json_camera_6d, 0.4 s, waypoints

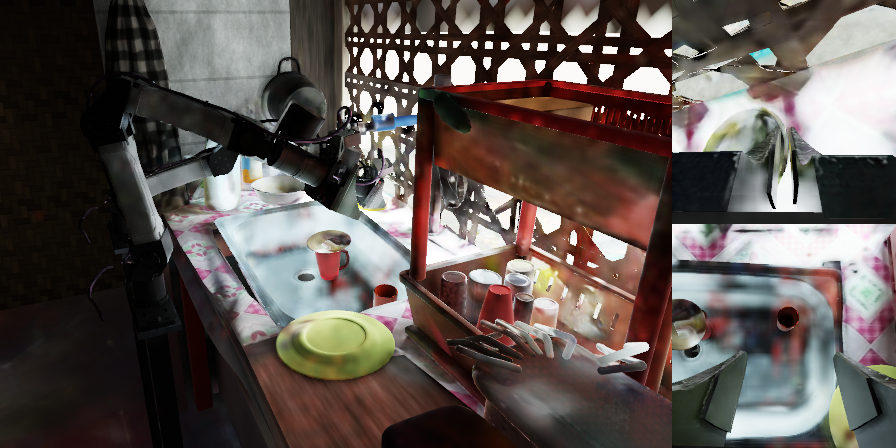R 20 -38 1085, 77 34 54, 43 34 -84, 87. L 138 -66 1568, 84 16 52, 30 67 -68, 9. Camera 550, 0 -93 -37
{"right": {"position": [0.020, -0.038, 1.085], "rotation": [0.460, -0.880, -0.114, 0.435, 0.335, -0.836], "gripper": 0.087}, "left": {"position": [0.138, -0.066, 1.568], "rotation": [0.456, -0.724, -0.518, 0.296, 0.672, -0.679], "gripper": 0.009}}

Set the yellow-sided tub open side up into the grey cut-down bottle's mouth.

{"right": {"position": [0.020, -0.039, 1.085], "rotation": [0.458, -0.882, -0.113, 0.435, 0.333, -0.836], "gripper": 0.087}, "left": {"position": [0.145, -0.082, 1.562], "rotation": [0.386, -0.751, -0.536, 0.312, 0.653, -0.691], "gripper": 0.000}}
